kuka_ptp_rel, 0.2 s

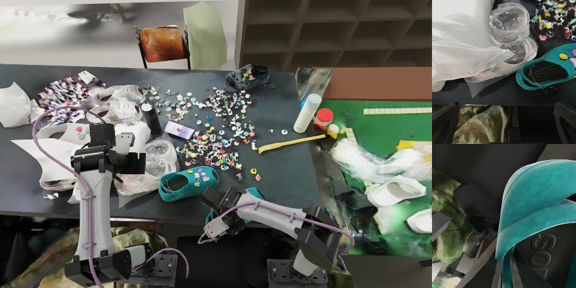R joints 61 97 68 -63 -1 -64, 138 -26 107, -3 -1 -100, 82 58 -3, 6. L joints 13 75 91 -79 5 11, 275 325 313, 44 1 -90, 1 -100 -1, 90. Camera -93 17 1007, 55 2 -83, 4 -100 0

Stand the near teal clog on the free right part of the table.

R: PTP_REL {A1 -3.62, A2 -2.75, A3 -2.60, A4 -0.29, A5 0.23, A6 -0.27}
R: GRIP(0.0)
